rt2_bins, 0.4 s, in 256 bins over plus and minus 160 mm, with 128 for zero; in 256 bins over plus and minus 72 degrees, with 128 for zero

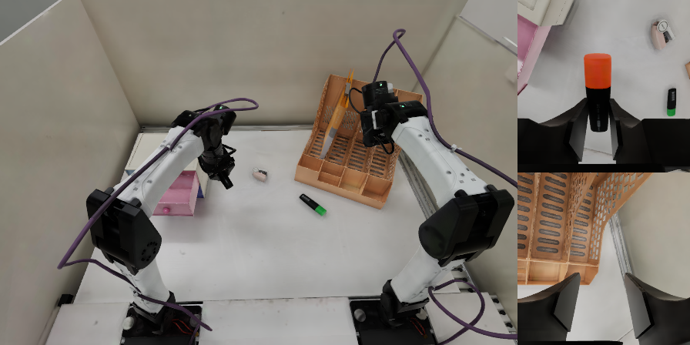R 416 -344 263, 58 -53 -61, -26 -84 48, 54. L 352 151 196, 41 7 -91, 50 -86 15, 26. Camera -124 53 795, 62 -2 -78, -3 -100 0

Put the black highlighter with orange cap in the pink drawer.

0 128 128 128 128 128 128 105 134 160 138 122 126 160 255
